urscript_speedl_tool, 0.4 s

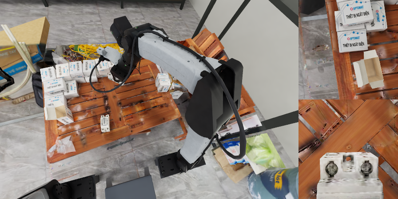R -67 452 328, -38 92 9, 37 6 93, 31. L -328 278 154, -11 88 47, 97 -1 24, 98. Camera 583, 13 88 45, 99 -15 0

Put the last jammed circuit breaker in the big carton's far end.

speedl(in_tool([-0.054, 0.087, -0.037, -0.04, 0.04, 0.29]), a=5) # right
rq_move(255) # right
speedl(in_tool([0.000, 0.000, 0.000, 0.00, 0.00, 0.00]), a=5) # left
rq_move(0) # left
